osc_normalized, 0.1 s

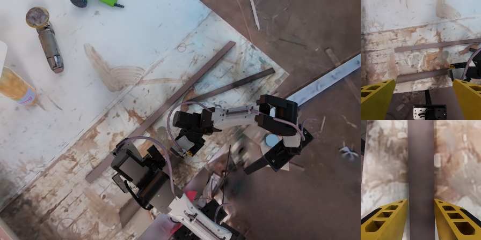R 257 91 17, -7 50 -86, 99 15 1, 38. L 273 269 317, 49 0 -87, 0 -100 0, 91. Camera 93 246 1276, 20 -17 -97, -64 -77 0

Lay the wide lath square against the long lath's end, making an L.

[0.000, 0.006, 0.033, 0.018, -0.020, 0.002, 1.00, 0.000, 0.000, 0.000, 0.000, 0.000, 0.000, -0.97]
